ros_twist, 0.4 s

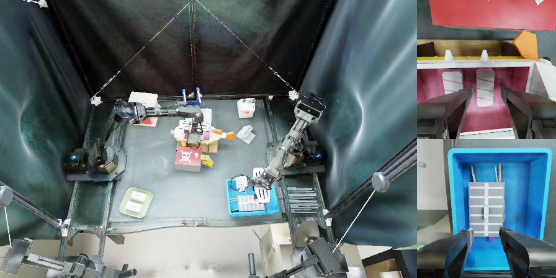R -240 -253 144, 0 17 -99, 100 2 0, 30. L 127 16 72, 2 12 -99, 8 99 12, 38. Camera -690 -14 1340, 53 -3 -85, -4 -100 1

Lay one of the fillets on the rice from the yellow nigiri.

right_twist: {linear: {x: 0.000, y: 0.000, z: 0.000}, angular: {x: 0.00, y: 0.00, z: 0.00}}
right_gripper: {position: 0.030}
left_twist: {linear: {x: 0.013, y: -0.003, z: 0.013}, angular: {x: -0.02, y: -0.02, z: 0.01}}
left_gripper: {position: 0.035}
